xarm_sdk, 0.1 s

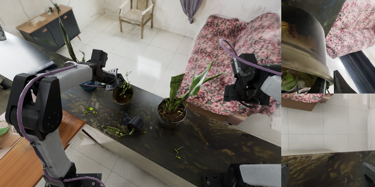R 288 -398 201, 23 -53 -82, -42 -81 41, 89. L 440 125 131, 33 -61 -72, 90 -4 44, 9. Camera -42 41 692, 59 0 -80, -1 -100 0
right.set_servo_cartesian([288.4, -397.9, 200.5, 153.4, -23.9, -15.8])
right.set_gripper_position(844)
left.set_servo_cartesian([439.7, 125.0, 130.6, 148.9, 32.5, 69.8])
left.set_gripper_position(81)

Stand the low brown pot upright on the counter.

right.set_servo_cartesian([288.5, -397.7, 200.3, 153.5, -24.0, -15.9])
right.set_gripper_position(850)
left.set_servo_cartesian([438.6, 132.7, 115.8, 167.7, 33.4, 82.6])
left.set_gripper_position(0)
